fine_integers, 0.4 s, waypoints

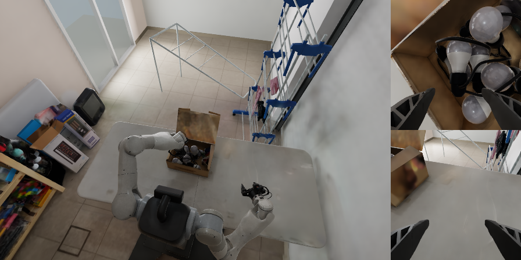R 352 -412 172, 74 30 -60, 37 -93 -1, 82. L 506 117 158, 23 6 -97, -59 -79 -19, 71. Camera -139 -166 1412, 56 14 -82, 24 -97 0
35213,-41228,17239,-26129,-4883,-13044,8240,50618,11747,15849,-28327,9650,-2989,7057

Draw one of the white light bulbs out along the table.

35213,-41228,17239,-26129,-4883,-13044,8240,51859,12192,8370,-28348,9555,-2784,5634
